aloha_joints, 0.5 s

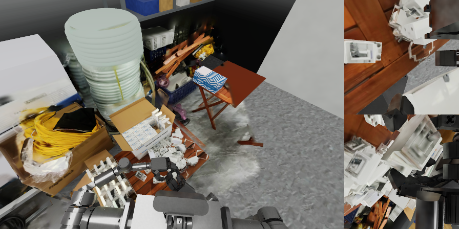R joints -110 115 -107 67 115 -83 -7, 275 21 173, 69 52 -50, -43 -26 -87, 66, tips -59 -55 144, -77 -129 142, -54 -150 141, -6 -90 63. L joints -98 -71 142 -100 -108 27 78, 310 58 150, -42 -20 -88, 59 -80 -10, 58, tips -57 82 129, -84 174 130, -40 155 128, -11 105 33. Camera -44 32 1254, 64 2 -77, 7 -100 3
[-1.705, -1.243, 2.470, -1.746, -1.889, 0.465, 1.359, 0.45, -0.057, 0.082, 0.129, -0.084, 0.174, 0.130, -0.040, 0.155, 0.128, -0.011, 0.105, 0.033, -1.914, 2.000, -1.859, 1.178, 2.002, -1.454, -0.125, 0.53, -0.059, -0.055, 0.144, -0.077, -0.129, 0.142, -0.054, -0.150, 0.141, -0.006, -0.090, 0.063]

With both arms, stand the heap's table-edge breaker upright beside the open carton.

[-1.705, -1.244, 2.470, -1.746, -1.889, 0.465, 1.360, 0.43, -0.057, 0.082, 0.129, -0.084, 0.173, 0.130, -0.039, 0.155, 0.128, -0.011, 0.105, 0.033, -1.848, 1.991, -1.841, 1.108, 1.996, -1.461, -0.140, 0.21, -0.059, -0.069, 0.135, -0.070, -0.117, 0.137, -0.038, -0.116, 0.123, -0.006, -0.090, 0.064]
